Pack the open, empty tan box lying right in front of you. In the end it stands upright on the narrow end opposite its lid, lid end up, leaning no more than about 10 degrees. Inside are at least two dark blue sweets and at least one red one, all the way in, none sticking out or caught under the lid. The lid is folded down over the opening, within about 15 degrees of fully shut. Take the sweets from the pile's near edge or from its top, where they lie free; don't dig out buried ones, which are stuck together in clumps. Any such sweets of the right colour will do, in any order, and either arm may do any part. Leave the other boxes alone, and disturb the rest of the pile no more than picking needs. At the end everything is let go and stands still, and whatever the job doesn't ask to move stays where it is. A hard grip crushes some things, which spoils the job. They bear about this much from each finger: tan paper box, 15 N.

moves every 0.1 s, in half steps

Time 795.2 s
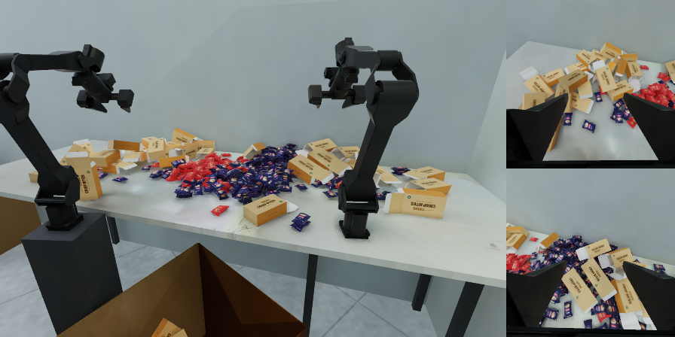C520 R571528487502562579600500497087 L374534500506567574600499493086

R474516505488500509460
R449530509477500516460
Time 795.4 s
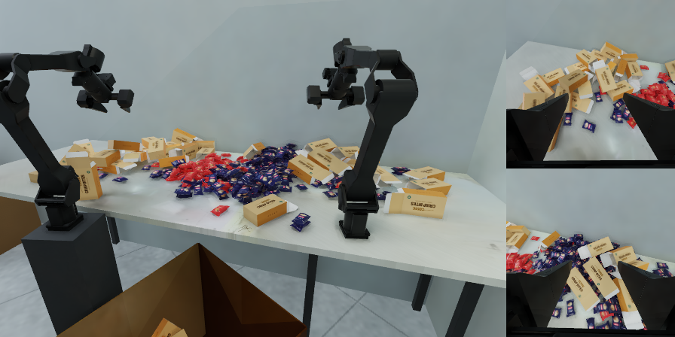C520 R568530488500566575600503497060 L374534500506567574600499493086

R417548508461502525471
R400558506453504527493
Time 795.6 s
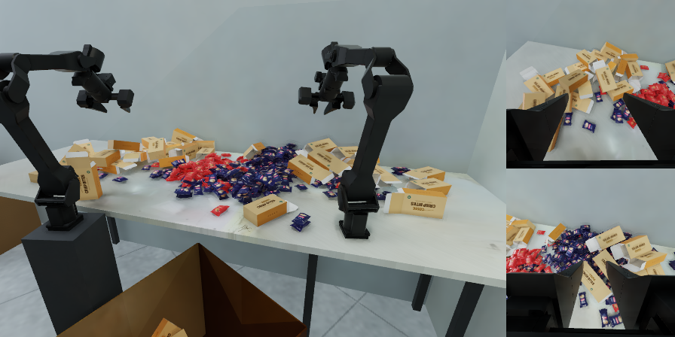C520 R559535488495576565599511495039 L374534500506567574600499493086

R391564494447506525508
R391562486447508518500
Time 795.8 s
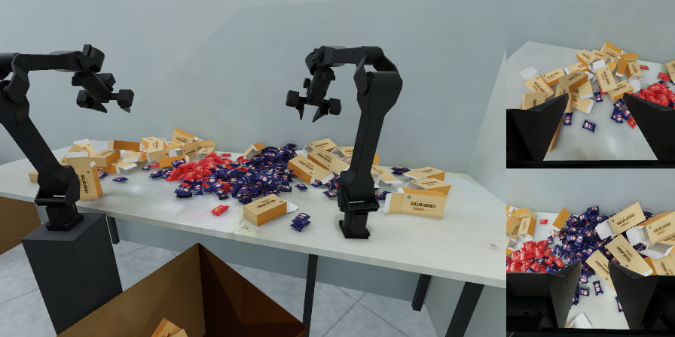C520 R548542487490586550598517490041 L374534500506567574600499493086

R391560473447512510500
R393562464447514504500
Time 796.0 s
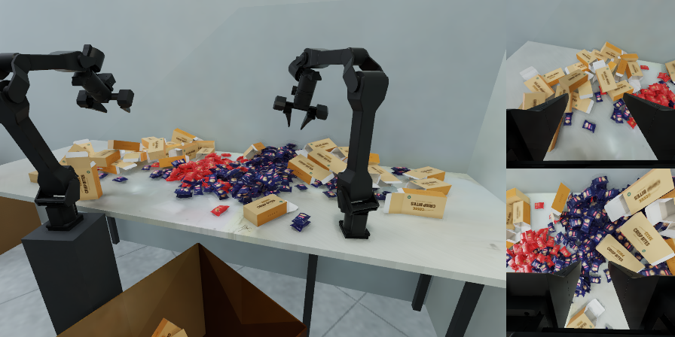C520 R537548484489594533597518482041 L374534500506567574600499493086

R398558451447516495500
R402556441447516489500
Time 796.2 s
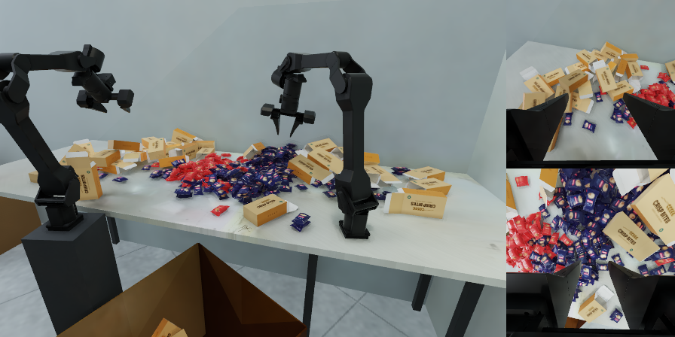C520 R527554479493598516596511474041 L374534500506567574600499493086

R422564446459514486500
R440574454470510487500
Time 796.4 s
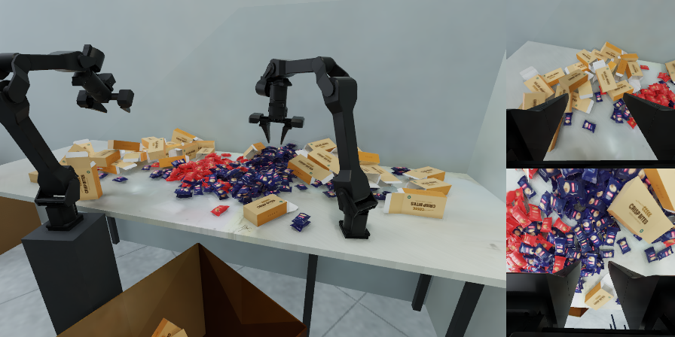C520 R520561473499600503595502469041 L374534500506567574600499493086

R471574477483506492500
R490566492493502498500
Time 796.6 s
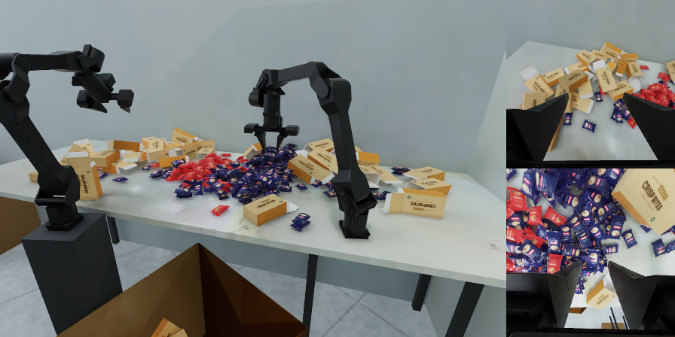C520 R517568471501600497594498467041 L374534500506567574600499493086

R501538502
R500514500
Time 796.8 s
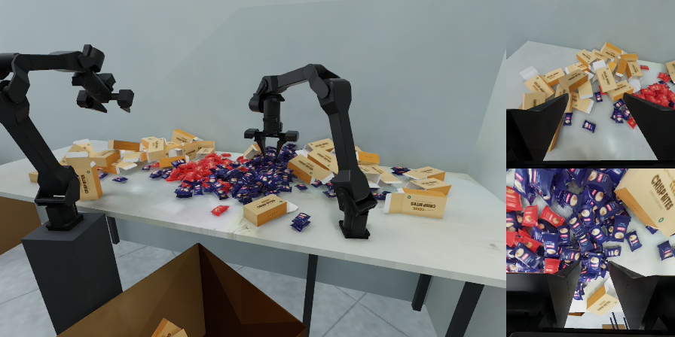C520 R517571472501600497594499467041 L374534500506567574600499493086

hold
hold
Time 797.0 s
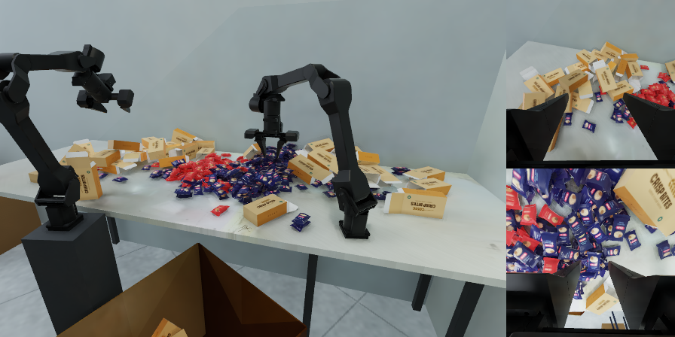C520 R518571471501600497594498467041 L374534500506567574600499493086

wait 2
R498520494
R496546486502498499500
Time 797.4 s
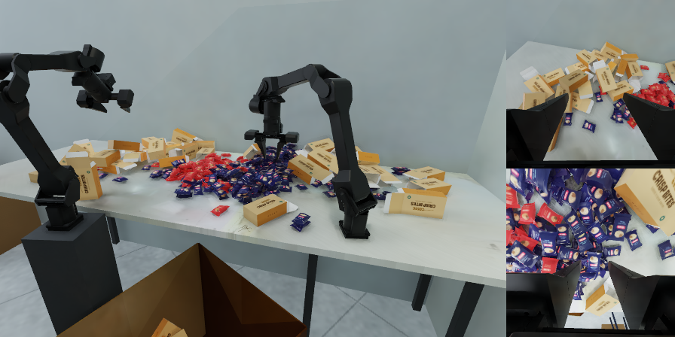C520 R517574470501600497595499468041 L374534500506567574600499493086

R498558484
R499558488
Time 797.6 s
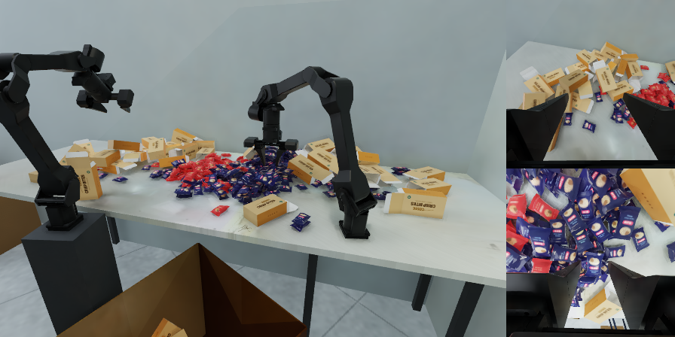C520 R517580469501600498595499468041 L374534500506567574600499493086

R498546494
R499538498
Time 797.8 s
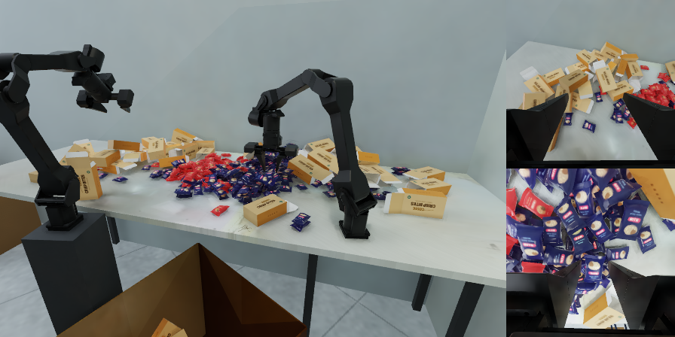C520 R517584468501600498595499468041 L374534500506567574600499493086

R500520500
R500508500
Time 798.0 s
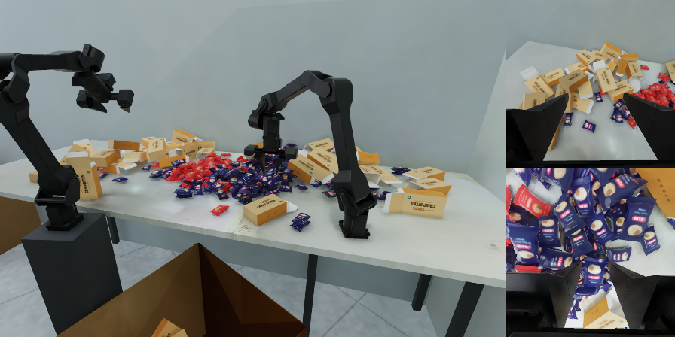C520 R517586468501600498595499468041 L374534500506567574600499493086

hold
hold
hold
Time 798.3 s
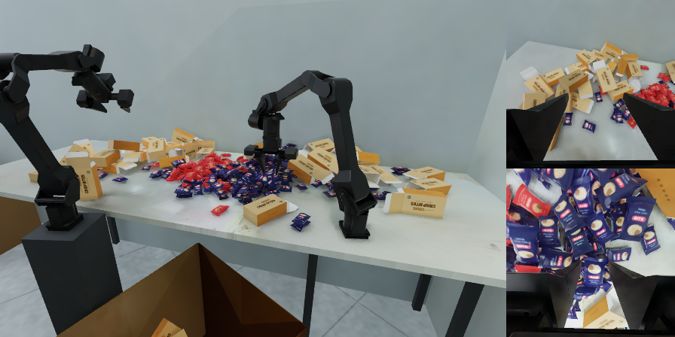C520 R517586468501600498595499468041 L374534500506567574600499493086

R500500500500498500481
R500500500500498500481
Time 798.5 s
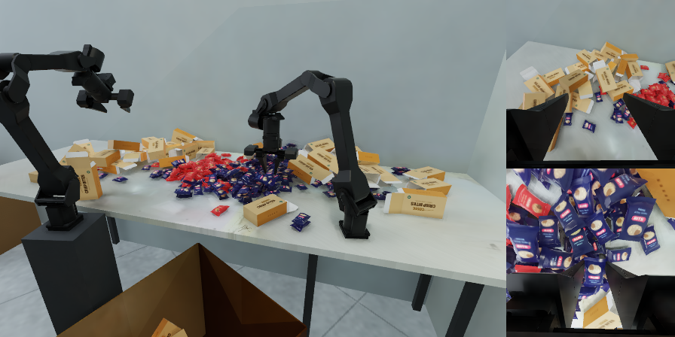C520 R517586468501600498595499468029 L374534500506567574600499493086

R500500500500500500492
hold
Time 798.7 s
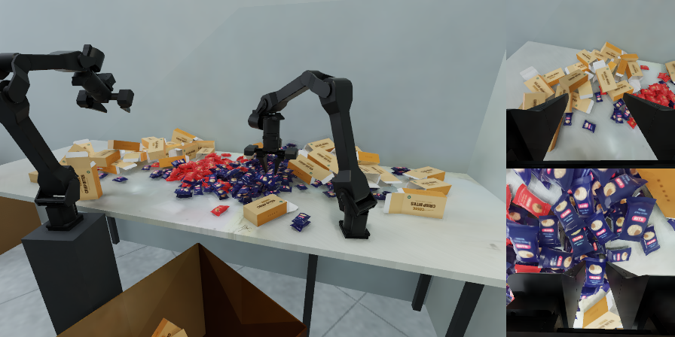C520 R517586468501600498595499468027 L374534500506567574600499493086

hold
hold
R500498500500500500506
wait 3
R501474498500502500500
R504448493500506500500
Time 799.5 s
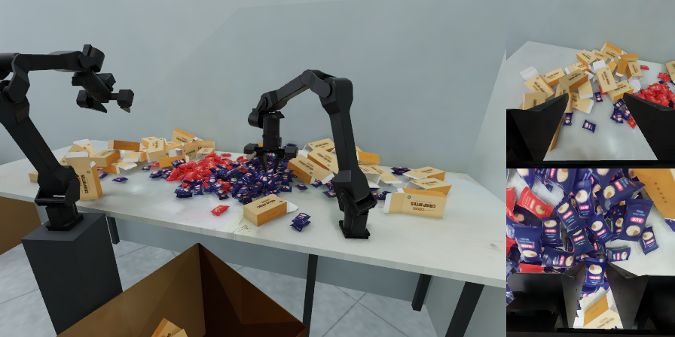C520 R517583468501600498595499468027 L374534500506567574600499493086

R521444453500532500500
R536460416500556500500
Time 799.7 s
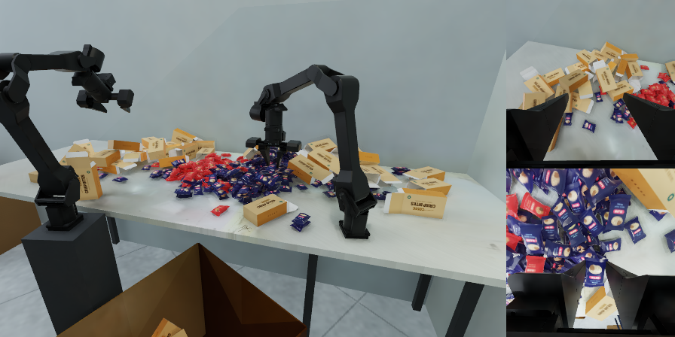C520 R520577462501600498590498456027 L374534500506567574600499493086

R545498395500568500500
R546526393498568501500
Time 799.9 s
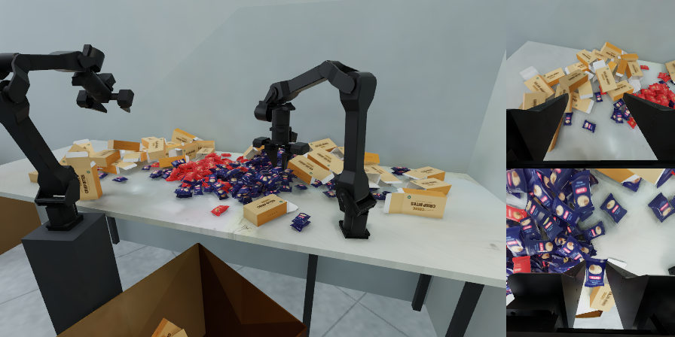C520 R524577452501600498576498436027 L374534500506567574600499493086

R544538399498552501500
R541532406500538500500
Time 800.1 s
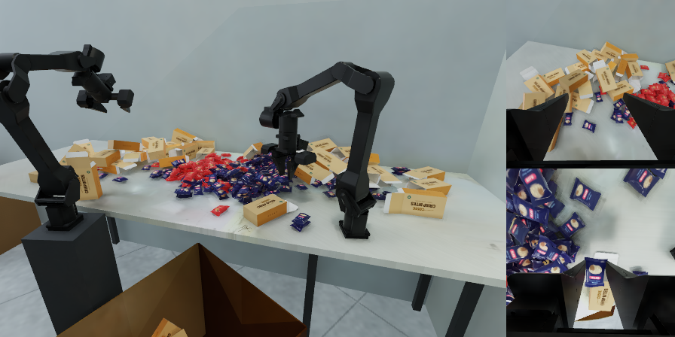C520 R528580442501600498564498423027 L374534500506567574600499493086

R526546435500518500500
R516562460498510501500
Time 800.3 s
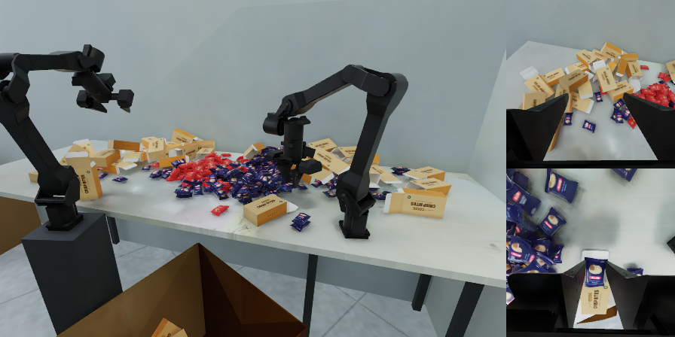C520 R531585436501600498559498420027 L374534500506567574600499493086

R509560485
R503552495
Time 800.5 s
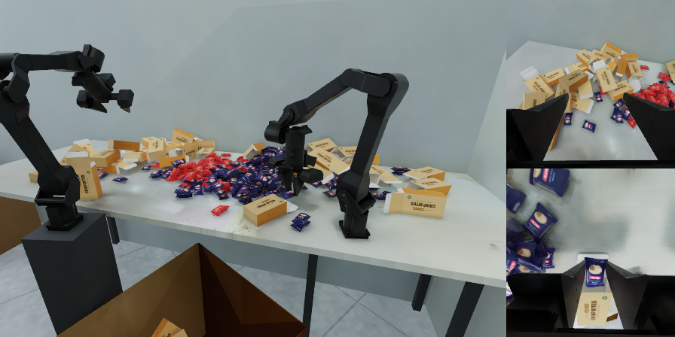C520 R532591435500600498559498419027 L374534500506567574600499493086

R501530498
R499510498
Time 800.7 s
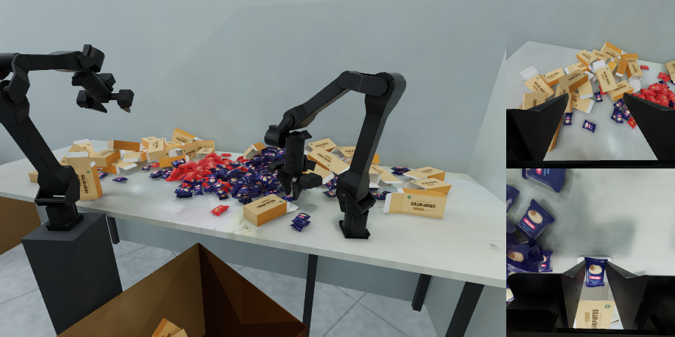C520 R531593435500600499559499419027 L374534500506567574600499493086

hold
hold
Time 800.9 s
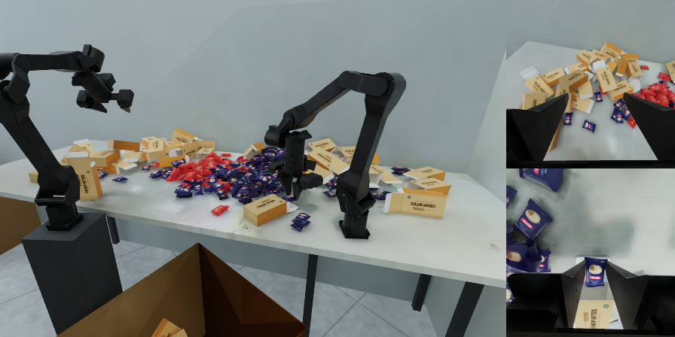C520 R532593435500600498559498419027 L374534500506567574600499493086

hold
hold
R488504495499498498500
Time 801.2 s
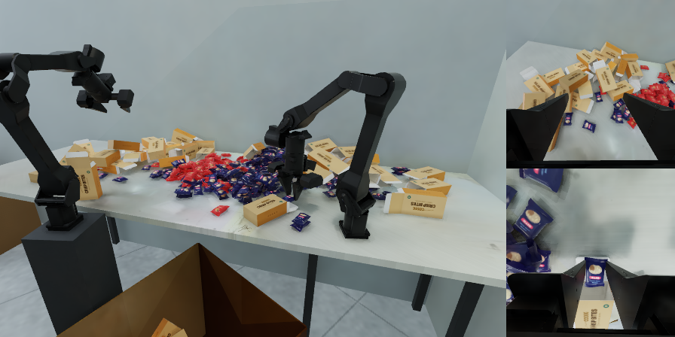C520 R531593435501600498559498419027 L374534500506567574600499493086

R477510490
R472508487
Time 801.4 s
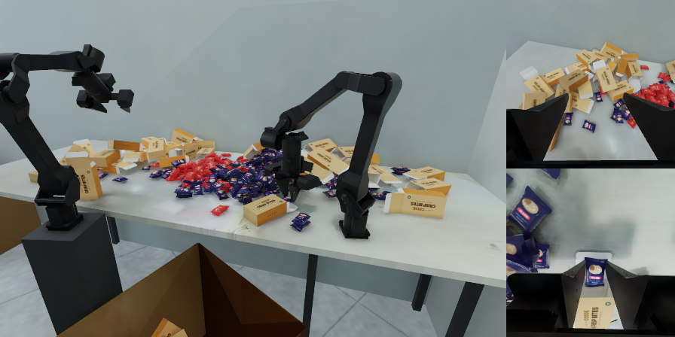C520 R529594433501600498560497420027 L374534500506567574600499493086

R473506482
R476504481
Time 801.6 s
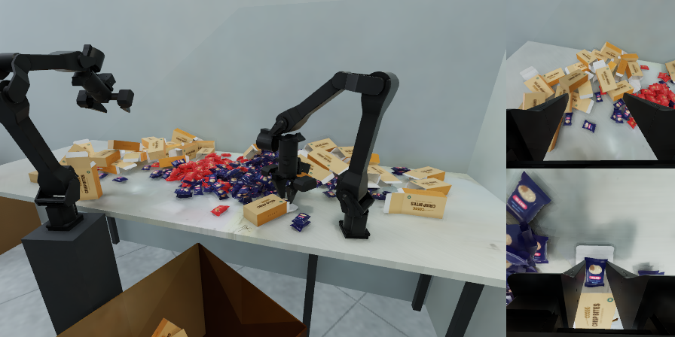C520 R526595432501600498560497420027 L374534500506567574600499493086

R477502483
R487502491
